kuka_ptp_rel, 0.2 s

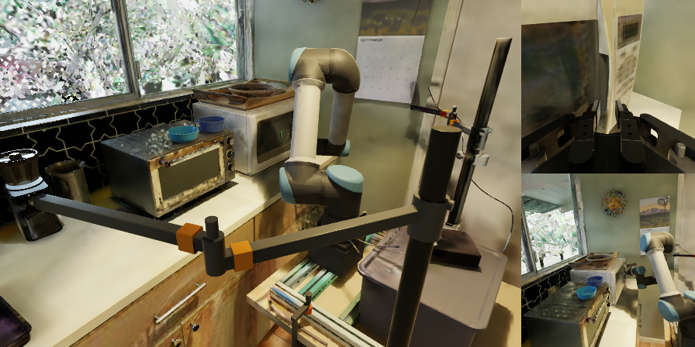R joints -236 -57 121 -223 -83 -3, 506 -461 170, 61 -70 -38, -75 -66 1, 22. Camera -422 823 642, 63 -65 -42, -72 -69 0

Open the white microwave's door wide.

PTP_REL {A1 0.01, A2 0.26, A3 -0.35, A4 0.10, A5 -0.01, A6 0.00}
GRIP(22.0)
